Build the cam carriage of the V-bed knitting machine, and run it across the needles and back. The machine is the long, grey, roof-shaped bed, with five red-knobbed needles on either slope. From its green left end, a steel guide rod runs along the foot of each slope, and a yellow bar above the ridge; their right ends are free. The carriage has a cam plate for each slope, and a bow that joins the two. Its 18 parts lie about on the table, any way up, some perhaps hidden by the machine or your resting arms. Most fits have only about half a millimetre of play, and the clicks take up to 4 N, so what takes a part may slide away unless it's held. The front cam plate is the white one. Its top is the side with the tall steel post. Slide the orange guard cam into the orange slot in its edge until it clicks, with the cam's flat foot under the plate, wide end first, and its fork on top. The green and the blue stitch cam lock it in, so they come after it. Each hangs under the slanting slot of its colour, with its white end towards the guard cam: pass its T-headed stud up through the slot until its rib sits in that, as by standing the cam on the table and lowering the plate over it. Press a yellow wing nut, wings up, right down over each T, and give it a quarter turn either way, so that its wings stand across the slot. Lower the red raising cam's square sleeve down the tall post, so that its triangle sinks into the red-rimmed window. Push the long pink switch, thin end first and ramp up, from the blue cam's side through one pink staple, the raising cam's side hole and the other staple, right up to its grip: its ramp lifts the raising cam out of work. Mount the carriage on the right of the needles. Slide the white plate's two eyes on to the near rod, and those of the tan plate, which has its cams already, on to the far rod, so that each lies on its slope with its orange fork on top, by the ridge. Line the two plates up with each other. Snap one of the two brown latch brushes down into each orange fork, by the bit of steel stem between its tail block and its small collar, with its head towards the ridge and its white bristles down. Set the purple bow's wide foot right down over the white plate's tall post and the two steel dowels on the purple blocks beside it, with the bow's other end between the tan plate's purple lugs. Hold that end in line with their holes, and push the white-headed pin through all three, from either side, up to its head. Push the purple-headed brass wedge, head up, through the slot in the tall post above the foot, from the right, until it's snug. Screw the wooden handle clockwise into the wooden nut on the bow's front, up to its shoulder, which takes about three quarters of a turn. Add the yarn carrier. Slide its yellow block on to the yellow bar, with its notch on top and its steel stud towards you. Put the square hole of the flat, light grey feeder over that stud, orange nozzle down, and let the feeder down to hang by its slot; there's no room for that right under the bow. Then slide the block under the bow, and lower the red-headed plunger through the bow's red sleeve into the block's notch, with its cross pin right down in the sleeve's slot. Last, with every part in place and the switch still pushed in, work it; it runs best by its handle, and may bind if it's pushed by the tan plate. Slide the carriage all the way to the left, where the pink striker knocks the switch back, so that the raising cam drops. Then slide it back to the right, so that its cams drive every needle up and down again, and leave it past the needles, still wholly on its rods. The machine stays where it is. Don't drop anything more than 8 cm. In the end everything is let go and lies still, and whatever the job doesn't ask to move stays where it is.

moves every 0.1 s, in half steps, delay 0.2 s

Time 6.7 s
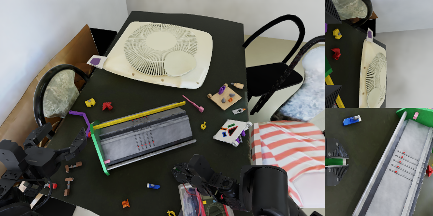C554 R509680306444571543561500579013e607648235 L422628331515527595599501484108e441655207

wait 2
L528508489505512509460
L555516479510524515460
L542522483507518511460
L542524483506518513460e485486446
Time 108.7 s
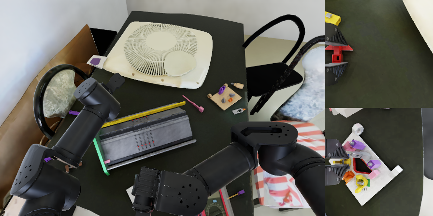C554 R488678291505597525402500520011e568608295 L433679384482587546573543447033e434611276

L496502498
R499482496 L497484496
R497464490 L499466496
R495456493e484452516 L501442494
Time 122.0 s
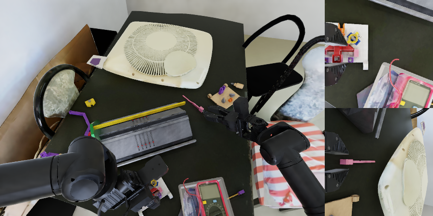C554 R549677374444550566575498566029e613642249 L489673282523596514552500414033e400579255

L502518498
L504514499
L501518496
L500500500
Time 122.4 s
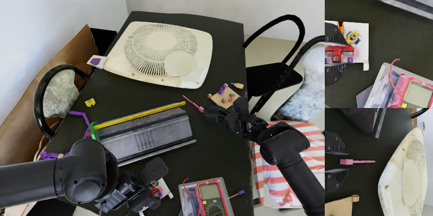C554 R549677374444550566575498566029e613642249 L489674282524596514552500414033e400580255

L500500500500500500490
L496494498
L498494498
L500496500
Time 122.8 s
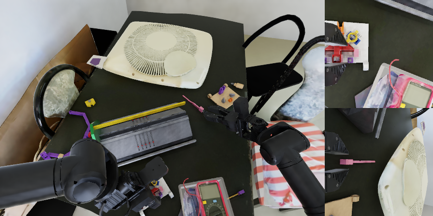C554 R549677374444550566575498566029e613642249 L489674282524596514552500414033e400580255

hold
hold
L502496500498502502490
L502494500498504504490
L502504502
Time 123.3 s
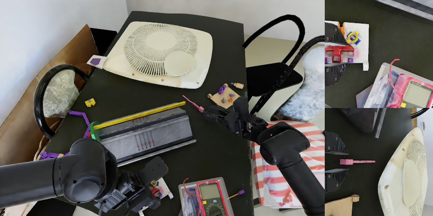C554 R549677374444550566575498566029e613642249 L489673282523596513551500414033e401580255

L500512500
L500516500
L502516498
L500514498
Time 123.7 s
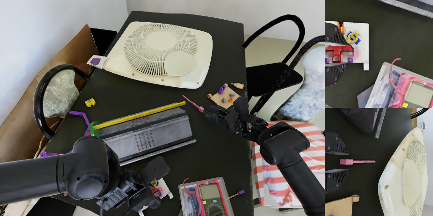C554 R549677374444550566575498566029e613642249 L489674282522597513550500413033e401580256

L500500500
L500500500
hold
hold
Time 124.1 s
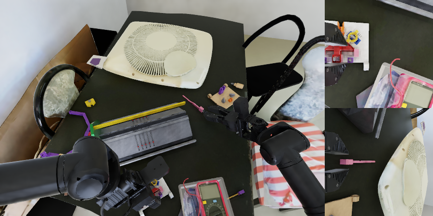C554 R549677374444550566575498566029e613642249 L489674283522597513550500414033e401580256

hold
hold
L500492500
L500484500
L500478500
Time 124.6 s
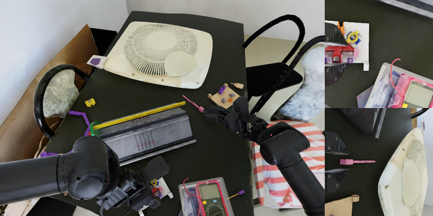C554 R549677374444550566575498566029e613642249 L489673283522597513550500414033e401579256

L500476500
L500476500
L500476502
L500476502
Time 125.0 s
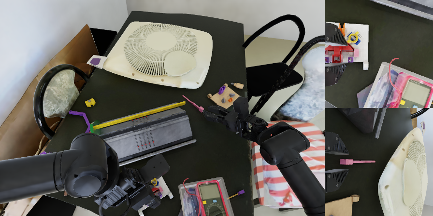C554 R549677374444550566575498566029e613642249 L489669282522597512550499413033e401577256

L500476502
L500476502
L498476502
L498476502
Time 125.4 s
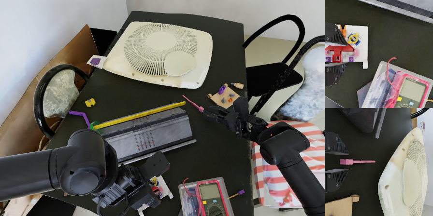C554 R549677374444550566575498566029e613642249 L489665282522597512550499413033e401575256

L500476500
L500484500
L500494502
hold
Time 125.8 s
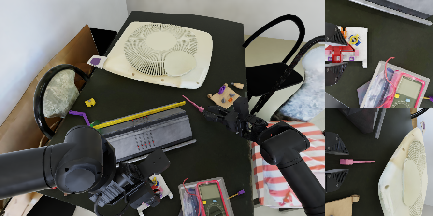C554 R549677374444550566575498566029e613642249 L489662283522597513550500413033e401573255

hold
L500500498
L500500498500502498490
L500508498
L498514498
L501522496
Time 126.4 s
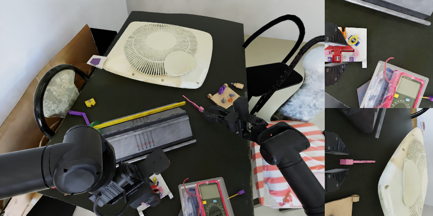C554 R549677374444550566575498566029e613642249 L489663283523596513549500413033e401574255

L502528496
L502534498
L502536496
L502522496
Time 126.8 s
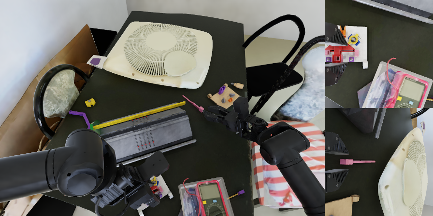C554 R549677374444550566575498566029e613642249 L489668283523596513549500413033e401576255

L502518496
L502520500
L502522498
L502518498
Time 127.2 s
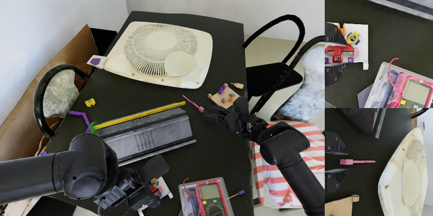C554 R549677374444550566575498566029e613642249 L489672283523596513549500413033e401579256

L502516498
L502512496
L499516496
L497522496
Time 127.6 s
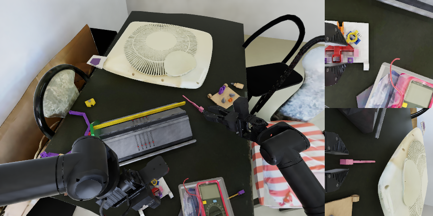C554 R549677374444550566575498566029e613642249 L490674283524596513549500413033e401580256

L500500500500500500490
hold
L500498500
L502492500
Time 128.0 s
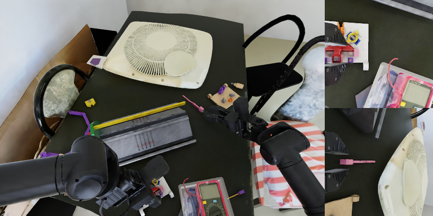C554 R549677374444550566575498566029e613642249 L490674283524596513549500413033e401580256

L500496500
L500498500
hold
L502496500498502502490
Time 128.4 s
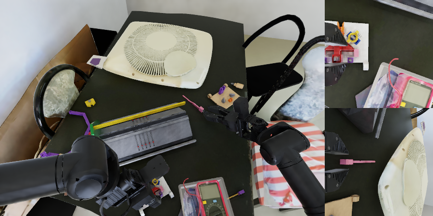C554 R549677374444550566575498566029e613642249 L490673283524596513549499413033e401580256

L502494500496502501490
L502502500
L500510500
L500510498
L500510498498500502490
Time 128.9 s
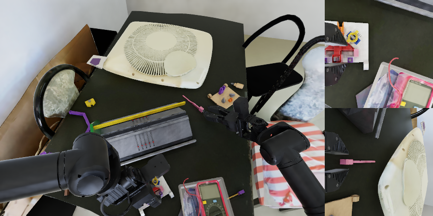C554 R549677374444550566575498566029e613642249 L490674283523597511548499413033e402579257

L500512498
L498514498
L495518495
L493524493
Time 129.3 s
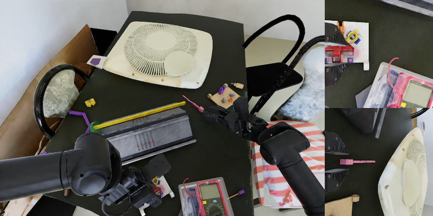C554 R549677374444550566575498566029e613642249 L490674284524597511548498412033e402580258

L493524493
L493524493
L493524493
L493524493
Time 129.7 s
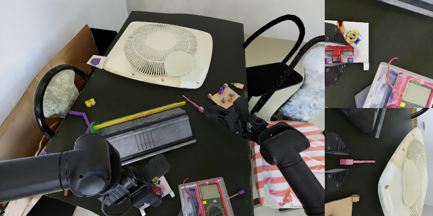C554 R549677374444550566575498566029e613642249 L491674284524596511548498413033e402580257

L493524493
L493524493
L493524493
L493524493
L493524493
L493524493
L493524493
L493524493
L493524493
L493524493
L495514495
L495504495
L495496495
L495486495
L498478498
L502474502
L501474504502500498490
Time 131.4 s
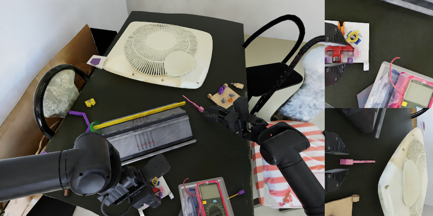C554 R549677374444550566575498566029e613642249 L490672283523597510549498413033e402578257

L502474502
L502472502
L502472502
L501474504
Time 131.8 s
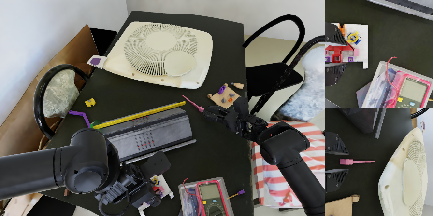C554 R549677374444550566575498566029e613642249 L490667283523597511549498413033e402576257

L501474504
L502474502502500498490e497496494
L501474504e495498493
L500484500
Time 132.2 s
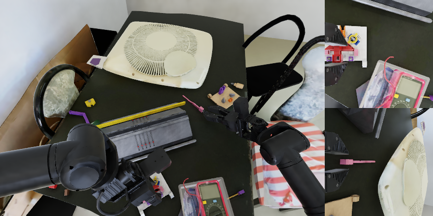C554 R549677374444550566575498566029e613642249 L490662284524596511549498413033e402574256

L500494500
hold
hold
hold
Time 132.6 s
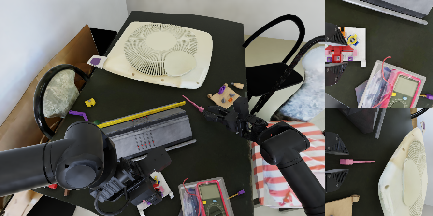C554 R549677374444550566575498566029e613642249 L490661283524596512549498413033e401574256

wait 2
L498502498
L497506496500502502490
L497512496
L498518498
L500526498
L502530498
L504534497
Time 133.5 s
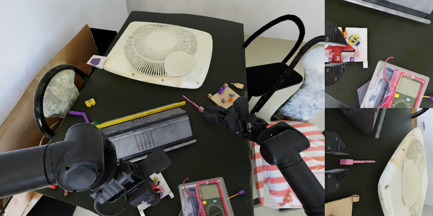C554 R549677374444550566575498566029e613642249 L490663283523597512548499412033e401575256

L504536497
L502524496
L502522496
L504524501
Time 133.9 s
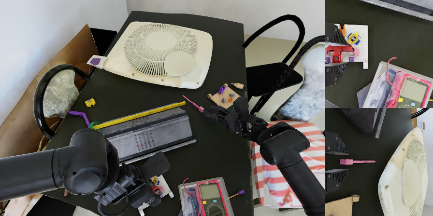C554 R549677374444550566575498566029e613642249 L490670283523597512548499412033e402579257

L502524498
L502518498
L502516498
L502514498
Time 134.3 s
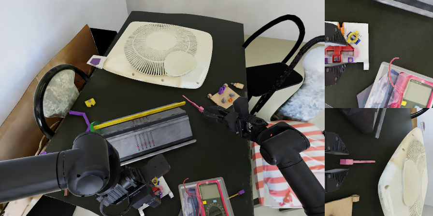C554 R549677374444550566575498566029e613642249 L489673283523597512548499412033e402580257

L504514499
L502518498
L499520496
L500500500
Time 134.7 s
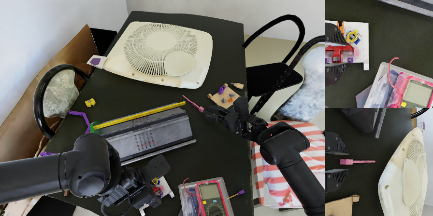C554 R549677374444550566575498566029e613642249 L490674284524596512548499412033e402581257

L500500500500500500490
L500502502
L502496500
L502494500
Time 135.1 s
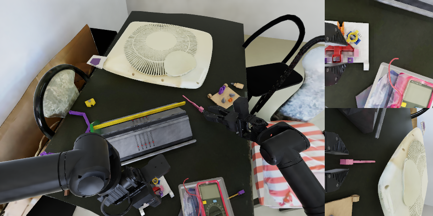C554 R549677374444550566575498566029e613642249 L490674284524596512548499412033e402581257

hold
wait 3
L502498500498500502490
L502496500494502503490
L502504500
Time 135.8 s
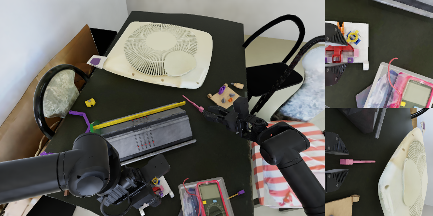C554 R549677374444550566575498566029e613642249 L490673283523597511548498412033e402581257

L500514500
L498518498
L499518496
L499514496
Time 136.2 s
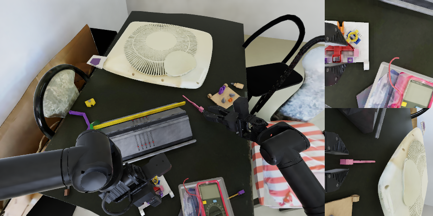C554 R549677374444550566575498566029e613642249 L490674284523597510547498412033e403580258

L497520496
L495526493
L493526493
L493526493
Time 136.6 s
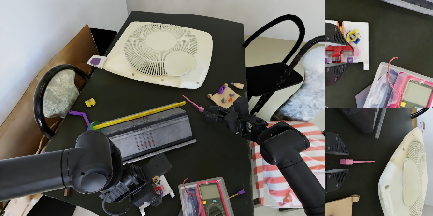C554 R549677374444550566575498566029e613642249 L491674284524597510547498412033e403581258

L493526493
L493526493
L493526493
L493526493
L493526493
L493526493
L493526493
L493526493
L493526493
L493526493
L493526493
L493526493
L498510498
L502494500500500500490
L500494500
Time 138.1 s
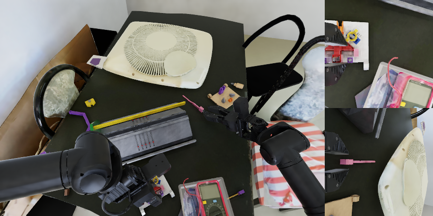C554 R549677374444550566575498566029e613642249 L491674284524597510547498412033e402581258

hold
L500500500500500500514
L500500500500500500509
L500500500500500500507
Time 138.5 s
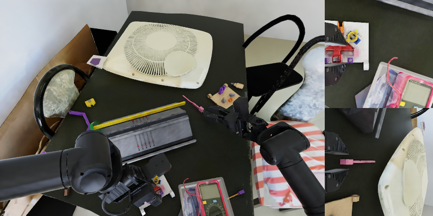C554 R549677374444550566575498566029e613642249 L491674284524597510547498412033e403581258

hold
hold
hold
hold
